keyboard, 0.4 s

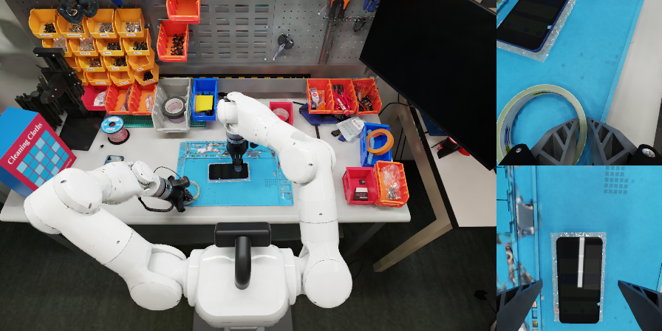R -36 994 646, 1 100 0, 6 0 -100, 79. L -210 1062 513, 46 87 19, 39 0 -92, 7. Camera 1087, 1 85 53, 100 -1 0

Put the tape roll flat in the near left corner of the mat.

L> z27
